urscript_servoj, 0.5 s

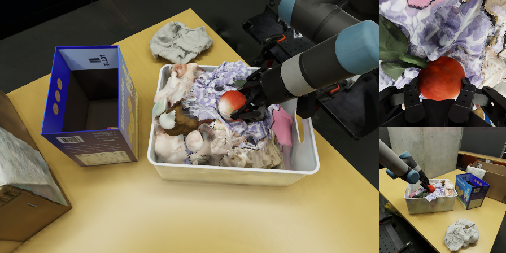R joints -184 -69 118 -163 -117 -134, 590 -23 168, 32 -48 -81, 83 55 0, 55. Camera 893 143 686, -30 -34 -89, -74 67 -1
servoj([-3.2147, -1.1999, 2.0593, -2.8405, -2.0470, -2.3308])
rq_move(91)

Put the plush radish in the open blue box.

servoj([-3.2130, -1.2647, 2.0328, -2.7421, -2.0481, -2.3308])
rq_move(211)
